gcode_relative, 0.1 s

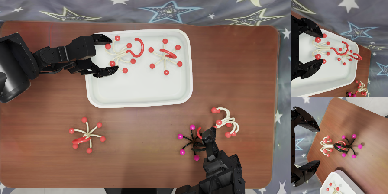R 120 -248 168, 32 -32 -89, 78 63 5, 95. L 389 89 91, 16 -66 -74, -97 -24 0, 75. Camera 281 -3 867, -4 -2 -100, 0 -100 2

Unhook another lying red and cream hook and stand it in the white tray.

T1 G91 G1 X0.0 Y0.0 Z0.0 A0.0 B0.0 C0.0 S94.6
T2 G91 G1 X-1.0 Y6.1 Z-2.9 A1.2 B-0.1 C-0.2 S69.4
